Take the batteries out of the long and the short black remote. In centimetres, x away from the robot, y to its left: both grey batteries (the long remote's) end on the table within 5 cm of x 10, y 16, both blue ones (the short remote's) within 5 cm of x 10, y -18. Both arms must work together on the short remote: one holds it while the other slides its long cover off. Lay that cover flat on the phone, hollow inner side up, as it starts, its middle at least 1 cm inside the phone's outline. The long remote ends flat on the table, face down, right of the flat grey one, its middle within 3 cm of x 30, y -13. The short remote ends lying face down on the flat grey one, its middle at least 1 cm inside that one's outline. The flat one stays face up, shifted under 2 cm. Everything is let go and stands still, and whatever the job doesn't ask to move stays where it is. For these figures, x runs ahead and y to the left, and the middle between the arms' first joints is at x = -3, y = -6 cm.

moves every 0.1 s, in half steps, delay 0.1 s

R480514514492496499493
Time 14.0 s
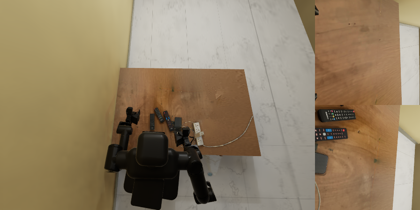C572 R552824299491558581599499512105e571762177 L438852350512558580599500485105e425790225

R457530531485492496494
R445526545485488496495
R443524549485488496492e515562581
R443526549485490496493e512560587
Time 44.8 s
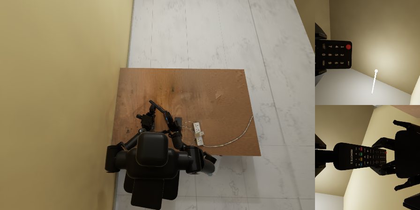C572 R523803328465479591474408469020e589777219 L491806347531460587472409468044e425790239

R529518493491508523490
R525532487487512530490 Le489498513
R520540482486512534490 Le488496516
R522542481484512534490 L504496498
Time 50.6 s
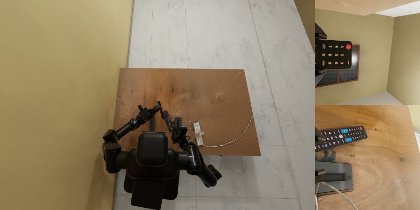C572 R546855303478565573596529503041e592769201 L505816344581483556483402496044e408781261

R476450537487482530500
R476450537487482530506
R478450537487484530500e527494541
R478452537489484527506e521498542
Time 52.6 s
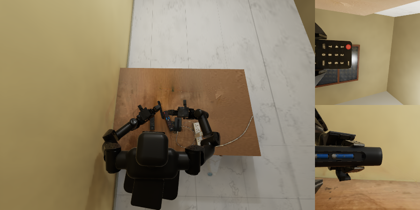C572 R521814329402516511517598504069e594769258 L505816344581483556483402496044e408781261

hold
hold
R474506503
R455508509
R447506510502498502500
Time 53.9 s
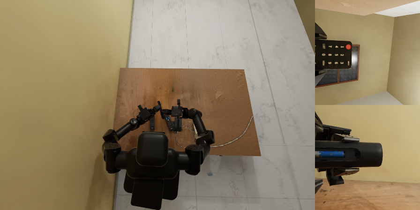C572 R507817331402517510517598504069e586773262 L505816344581483556483402496044e408781261

R484500504
R490500503500500502477
R496498502500500502477
R498500500500500500462
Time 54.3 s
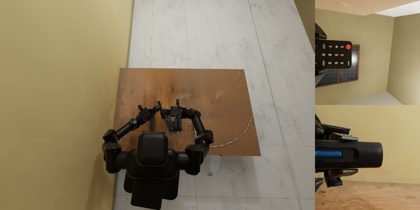C572 R505817332402516510517599504052e585773262 L505816344581483556483402496044e408781261

R498500500500500500473
R498502500500500498482
R498502500500500498482
R500502500500500500482
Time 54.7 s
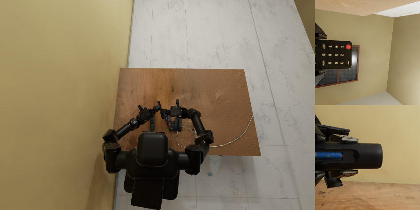C572 R505817332402516510516599504045e585773262 L504817344581484556483402496044e408781261

hold
hold
L500500500500500500514
L500500498500500500505
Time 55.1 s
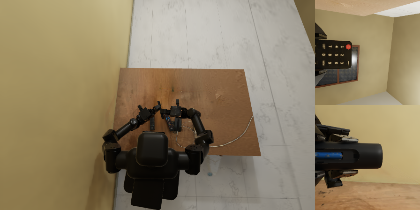C572 R505817332402516510516599504045e585773262 L505817344581484556483402496045e408780261

L500500498500500500526
L500502498500500502521
R516494500 L496504498500500502515
R530492499 L492506497
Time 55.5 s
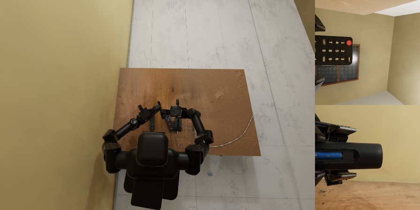C572 R505817332402516510516599504044e585773262 L505816344582483555483402496071e408780261

R538492498 L490506497
R524494499 L494504497
R518492500 L496504496
R518492498 L496504496
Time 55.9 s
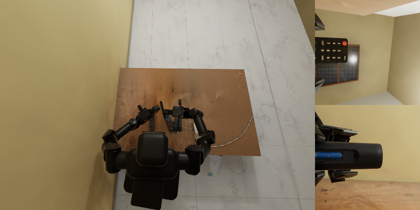C572 R510816331402516510517599504044e588772261 L504816343582483555483402496071e407780261

R520494498 L496504496
R518494498 L496504496
R516494498 L496504496
R516494500 L494504497
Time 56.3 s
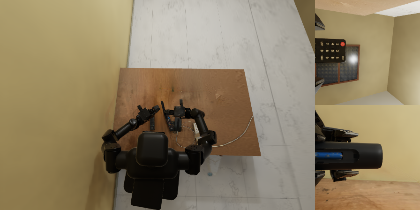C572 R514816331402516510517599504045e589771261 L504816343582483555483402496071e407780260

R516494500 L494504497
R510494501 L496504498
R506496501 L498504498
R502496502
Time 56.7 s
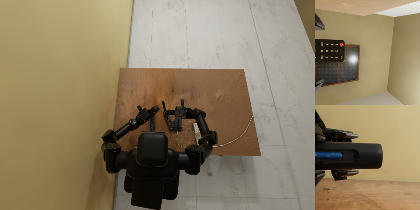C572 R515816330402516510517599504044e590770261 L503817343582484555483402496071e407780260

R502496502
R502496500
R502496500
R502496502
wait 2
L504498500e502502498
L513498492500502504500e503506492
L528496485503504510500e508510483
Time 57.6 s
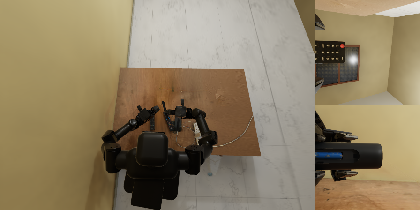C572 R516815331402516510517599504044e590770261 L503817342582485555485401495071e407781258

L540490477506506513500e513516474
L542488477508506517500e516518464
L530490484509502523500e517520456
L516494496512496531500e518520450
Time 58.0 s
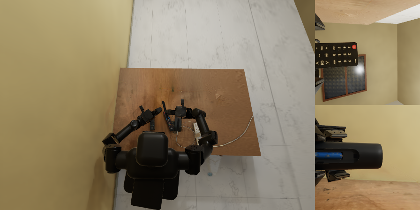C572 R516815331402516510517599504044e590770261 L511817337586496551501400491071e409784252

L495498509512488537500e518520444
L467506524513480541500e519518437
L433514534512474547500e518514433
L398522544510466551500e516512432
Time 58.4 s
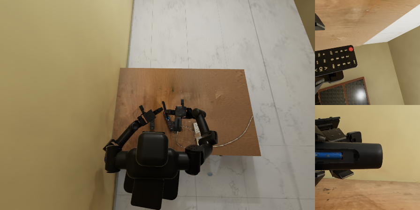C572 R516815331402516510517599504044e590770261 L505820341577518562534407484071e413787240

L366524546506458556500e516508430
L340526541502454556500e516504430
L324520529502454554500e515500436
L317516515500454552500e513498440
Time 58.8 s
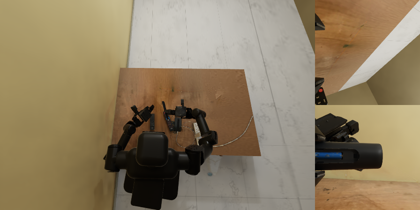C572 R516815331402516510517599504044e590770261 L473826350541541581572431498071e416788227

L327510500497456545500e512496446
L350504489496462537500e509494457
L384500485497472529500e506496467
L432498490498484516500e506498481
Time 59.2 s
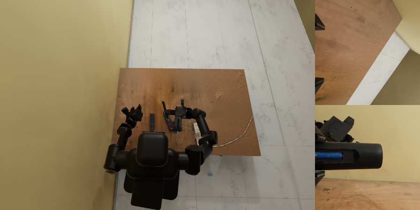C572 R516815331402516510517599504044e590770261 L442828348505549587587454521071e417787218

L475500495498494504500e503500494
hold
hold
hold
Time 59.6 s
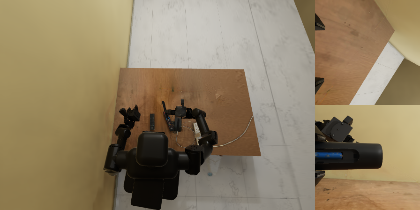C572 R516815331402516510517599504044e590771259 L439828348502550587587457523071e417787217

hold
R487520493502502484490
R475540489504504469490
R466544482506504467490
R463544480504504465490
R461542480504504467490
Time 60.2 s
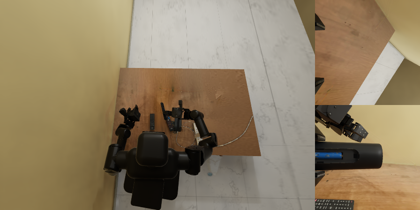C572 R511824329410540514541591506044e590773255 L439828348502550587587457523071e418787217

R462542482506504467490
R461542480506504465490
R459540481504504467490
R457542481504504467490
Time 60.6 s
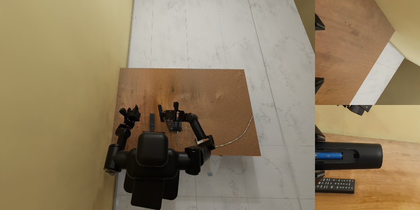C572 R505833327424562520564577508044e586777250 L439828348502550587587456523071e418787217

R457544479504504467490
R457544477504504467490
R457544477504504465490
R457544477504502465490
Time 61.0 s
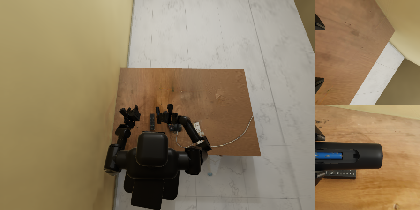C572 R499843324444579525582557507044e579782248 L439828348502550587587456523071e418787217

R455542479504502467490
R457542479504504467490
R455544479504504465490
R457546477502504466490
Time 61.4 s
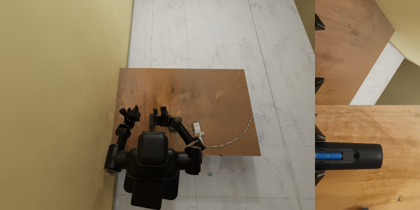C572 R493852321467589530594533506044e568786247 L439828348502550587587456523071e418787217

R457546477502504466490
R457544481504502465490
R457544481504502465490
R466550484503502475490e450498524
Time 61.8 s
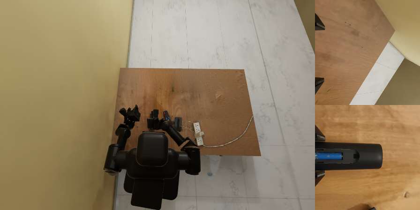C572 R486861318492594533600508503044e556788248 L439828348502550587587456523071e418787217

R477550489500502484490e469494528
R493538495501500488490
R494528499501498494490
R494526499
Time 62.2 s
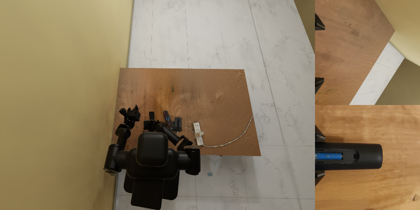C572 R483869316499594534600501502044e550787251 L439828348502550587587456523071e418787217

R500528498
R500522498e503494522
R498518500e505492524
R502512504
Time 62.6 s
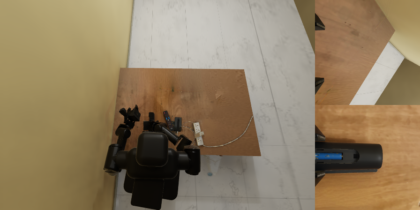C572 R483873316498594533600501502044e549787253 L439828348502550587587456523071e418787217

R504512502
R500514498
R500516500
R498510500e500494518
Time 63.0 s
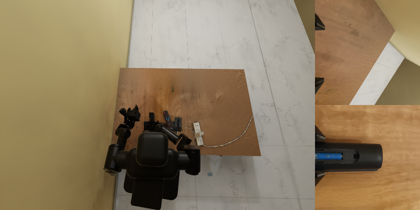C572 R483876316499594533600500502044e549786255 L439828348502550587587456523071e418787217

R498504500e504494516
R504502502
R504502500
R504502500
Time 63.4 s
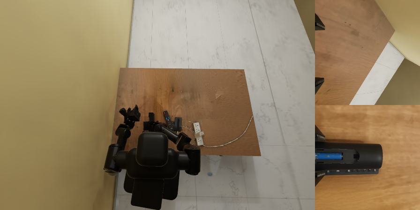C572 R483876316499594534600501503044e549786257 L439828348502550587587456523071e418787217

R504502500
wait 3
R506502499
R508502499
R510502499
R510502499
R506500499500500500514
Re510494513
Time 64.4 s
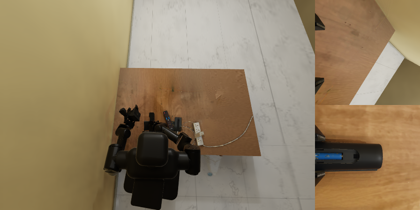C572 R484876317499594534600500503045e550786257 L439828348502550587587456523071e418787217

R502500498500500500517e510494515
R498498502500498500510
R498462500500500500506
R502426502
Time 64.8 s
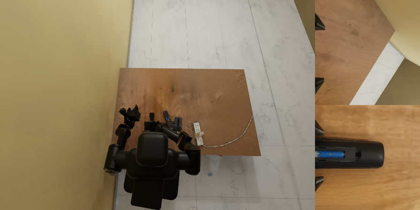C572 R486874316501594533600498502062e554785258 L439828348502550587587456523071e418787217

R523430503500494504500
R551456502500488504500
R561474503500490500500
R559478503500490500500
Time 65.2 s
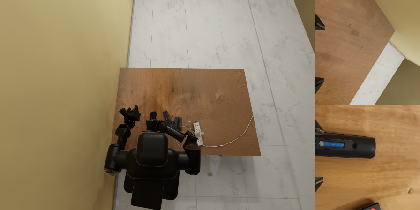C572 R494864316499594534600499508063e565783258 L439828348502550587587456523071e418787217

R561478503500486502500
R573482504500486500500
R549488502500492500500
R544486501498492502500
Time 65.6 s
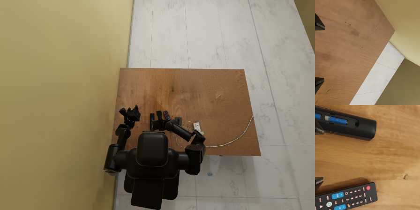C572 R506861318496594534599498516063e577779258 L439828348502550587587456523071e418787217

R554484498498488502500
R573482506500488500500
R549486504500492500500
R536488502500494500505
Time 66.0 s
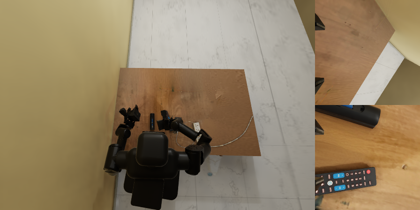C572 R518859318493594533597499523063e586774258 L439828348502550587587456523071e418787217

R530490497498492502505
R536492498498494500500
R528492501500496500500
R518492500
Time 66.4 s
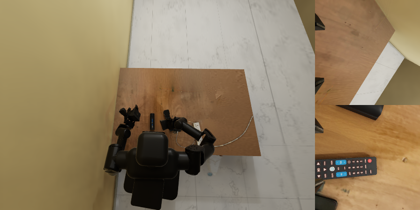C572 R524857318491594533596499528067e592771257 L439828348502550587587456523071e418787217

R514494498498496502500
R514494496
R514494498
R512496497500498500500
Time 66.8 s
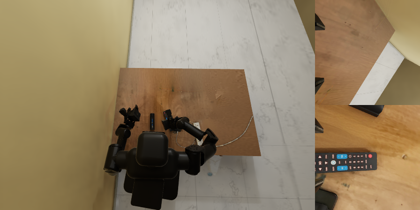C572 R527856318490594533595499530067e594769257 L439828348502550587587456523071e418787217

R510496497498496502500
R506496497
hold
R496500496
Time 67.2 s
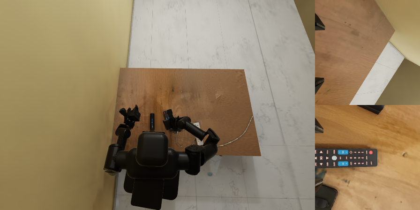C572 R529856319490594532595500531067e596767257 L439828348502550587587456523071e418787217

R495500495
R495500495
R498500496
hold
hold
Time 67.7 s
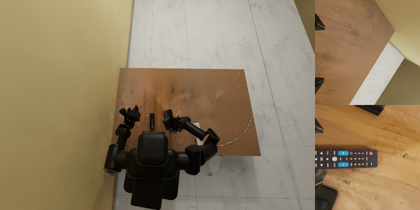C572 R529856318489594532595500531067e595768258 L439828348502550587587456523071e418787217

hold
R499528510
R498556520500498500500
R500554518
R498550516
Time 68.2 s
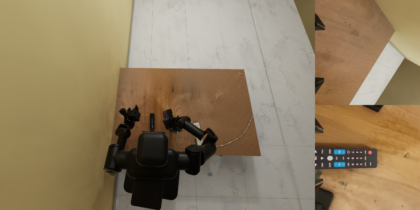C572 R529863321489594532595501532067e592769259 L439828348502550587587456523071e418787217

R496550521500498498500
R498546516
R498538514
R499532512
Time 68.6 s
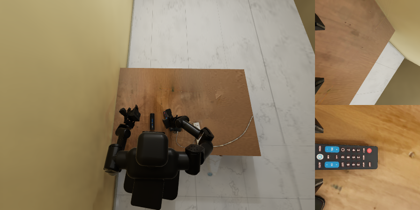C572 R528872324489594532594500533067e587772262 L439828348502550587587456523071e418787217

R499526508
R499520506
R496512504
R496512504
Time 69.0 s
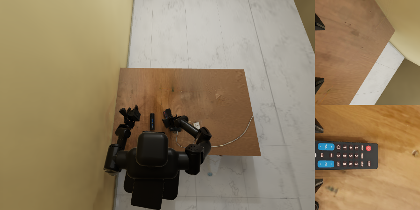C572 R528876326489594531594500533067e584773263 L439828348502550587587456523071e418787217

R496514504
R498516504
R498514504
R498510504
